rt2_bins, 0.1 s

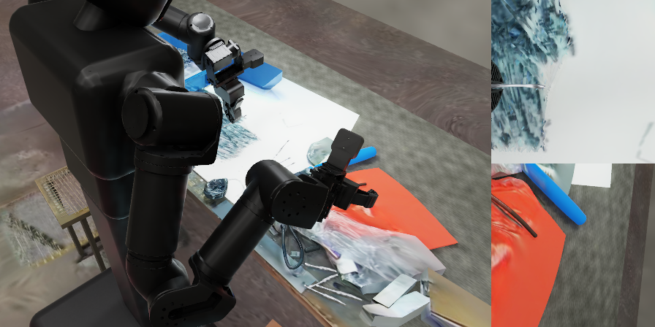R 368 -347 176, 78 20 -59, 24 -97 -1, 94. L 403 120 63, 14 0 -99, -3 -100 -1, 4. Camera -264 -718 924, 46 54 -70, 76 -65 0

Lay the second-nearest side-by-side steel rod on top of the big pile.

0 128 128 128 128 128 128 0 123 137 128 128 128 129 255
